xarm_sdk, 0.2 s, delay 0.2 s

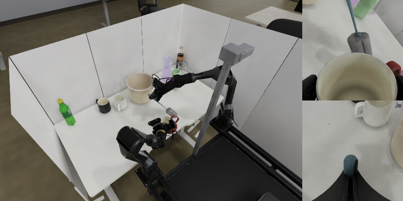R 325 59 219, 47 53 -71, 72 -69 -5, 1. L 144 74 156, 58 -71 -41, -45 -69 56, 84. Camera -351 527 1049, 57 -39 -72, -57 -82 0
right.set_servo_cartesian([325.1, 59.1, 218.8, -176.3, -45.0, 43.8])
right.set_gripper_position(6)
left.set_servo_cartesian([143.7, 74.2, 155.6, 126.2, -46.3, 11.5])
left.set_gripper_position(712)

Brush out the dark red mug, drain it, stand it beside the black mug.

right.set_servo_cartesian([335.7, 55.5, 276.1, -176.7, -60.2, 44.1])
right.set_gripper_position(0)
left.set_servo_cartesian([156.4, 72.3, 170.6, 121.5, -48.6, 16.5])
left.set_gripper_position(368)
